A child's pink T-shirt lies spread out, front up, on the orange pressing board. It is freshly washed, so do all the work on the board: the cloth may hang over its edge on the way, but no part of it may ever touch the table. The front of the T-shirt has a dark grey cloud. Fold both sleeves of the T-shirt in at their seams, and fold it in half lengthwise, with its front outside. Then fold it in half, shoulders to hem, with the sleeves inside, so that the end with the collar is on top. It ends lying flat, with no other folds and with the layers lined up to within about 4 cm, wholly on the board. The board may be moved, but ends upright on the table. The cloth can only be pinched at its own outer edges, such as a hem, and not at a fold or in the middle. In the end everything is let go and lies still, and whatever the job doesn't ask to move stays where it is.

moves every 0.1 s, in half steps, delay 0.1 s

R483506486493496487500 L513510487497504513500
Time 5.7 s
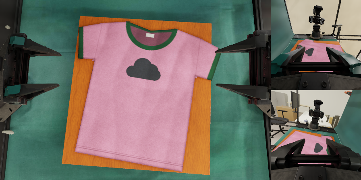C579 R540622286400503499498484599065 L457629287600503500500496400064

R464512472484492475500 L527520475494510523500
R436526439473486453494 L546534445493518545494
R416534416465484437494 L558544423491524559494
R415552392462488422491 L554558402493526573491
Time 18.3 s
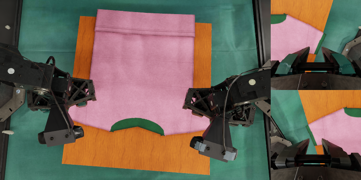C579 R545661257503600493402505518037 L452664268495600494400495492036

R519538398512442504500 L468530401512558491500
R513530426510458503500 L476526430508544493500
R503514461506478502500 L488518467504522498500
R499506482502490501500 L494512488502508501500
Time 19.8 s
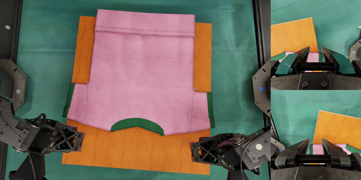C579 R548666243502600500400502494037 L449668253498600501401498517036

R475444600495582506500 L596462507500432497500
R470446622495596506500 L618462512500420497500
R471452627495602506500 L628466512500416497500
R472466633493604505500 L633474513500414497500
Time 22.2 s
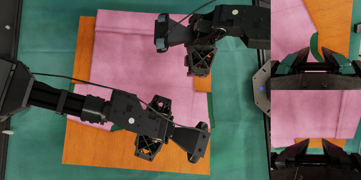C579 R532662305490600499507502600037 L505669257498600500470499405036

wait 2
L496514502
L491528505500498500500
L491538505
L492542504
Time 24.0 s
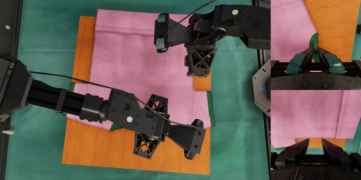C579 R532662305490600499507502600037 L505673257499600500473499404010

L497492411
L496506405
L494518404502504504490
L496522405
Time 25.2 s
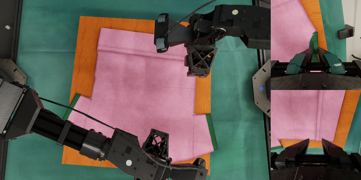C579 R532662305490600499507502600037 L504673238499600500472500404010

L496500502500502500519
L497500500500502500519
L497488500500502500523
L499480502500502500511
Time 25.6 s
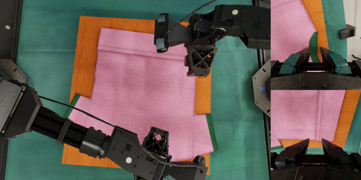C579 R532662305490600499507502600037 L504673238499600500471500404032

L490464513500500500505
L483448525
L453446562498492496500
L427460595498488496500
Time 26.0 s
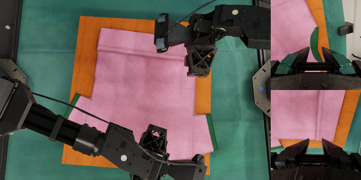C579 R532662305490600499507502600037 L500666242499600500472500404037

L408472616499486494500
L399482624499484494500
L398494629501484496500
L402500631500484497500
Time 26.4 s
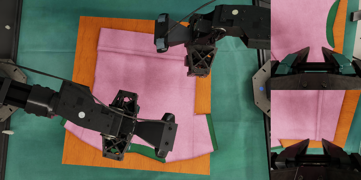C579 R532662305490600499507502600037 L484660263505600499481500402037

L420508641500484497500
L435512647500482497500
R501508486 L456536643500482497500
R504516472500498500500 L470556632498482499500
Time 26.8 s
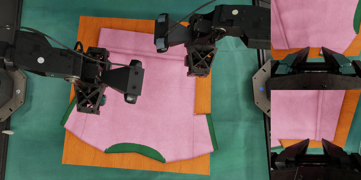C579 R532662305490600499508502600037 L472659289510600499491500400037

R506524464500494500500 L484560597497488500500
R505526461500492500500 L491552569498490503500
R505518474 L495538532499496504500
R506508487 L497532510498500506500
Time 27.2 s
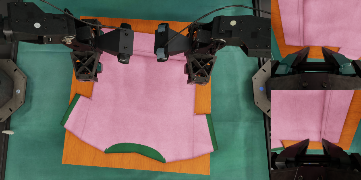C579 R532665300490599499505502600037 L470664303513599500498500400037

R505504494 L497530498497502508500
R505502494 L496528499498500509500
R505502494 L497528500498500509500
R505502494 L497528500498500509500
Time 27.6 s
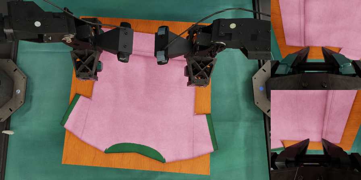C579 R532666300490600499505502600037 L470665303512599500497500400037

R504500495 L497520500
L497512500
L498506499
hold
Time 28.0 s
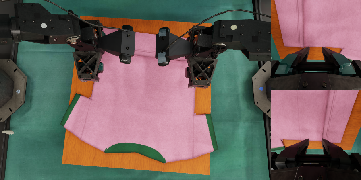C579 R533666299490600499505502600037 L469667303510600499498499400037

hold
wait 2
R503502510500502500500 L503502512
R505504517500504500500 L506504525500504500500
R511506531500508500500 L511504547501508498500
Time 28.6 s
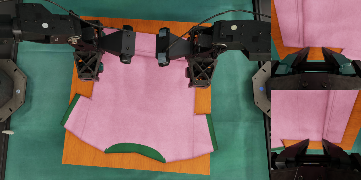C579 R533666299490600499505502600037 L469669305508600499496499400037

R514506544500512500500 L519500560500508497500
R512506543500512500500 L521496557500506497500
R511504534500508500500 L517496546500504497500
R505510522 L514504524
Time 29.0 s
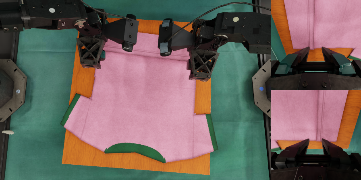C579 R535667305490600500511502599037 L471670314508600498492499400037

R503520512 L510512510
R502528507 L510518503
R501536506 L507524501
R501530506 L500522500
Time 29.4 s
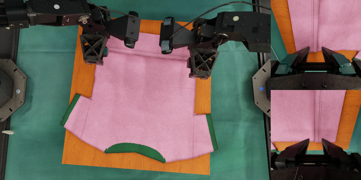C579 R535670306489599500511501599037 L472673316509600498491499400037

R501522506 L500516500
R502514504500502497489 L500508500500502500489
R502508507498502499489 L500508497500502500489
R503508505500502497468 L498506496500502500468
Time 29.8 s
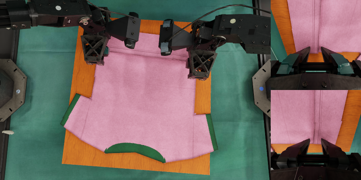C579 R535672306489599500511501599028 L472674316510599499492499400027

R505508504500502497473 L497506495499502502473
R503504505500500497486 L497504495500500503484
R505498504500500497490 L497498500500500503490
R505476507500502497490 L498476503499500502490
